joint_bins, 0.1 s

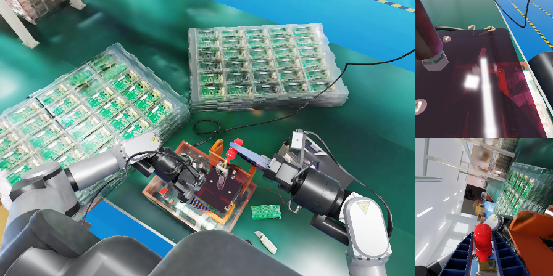R joints -33 -30 23 -96 64 -54 90, 367 91 369, 6 100 0, 29 -2 -96, 28. L joints -16 49 -28 -85 -68 -65 9, 287 102 111, -5 -87 -49, -100 6 0, 47. Camera 109 18 917, 41 23 -88, 50 -87 0

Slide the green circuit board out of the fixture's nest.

128 128 128 128 128 128 128 0 129 129 129 127 128 129 128 105
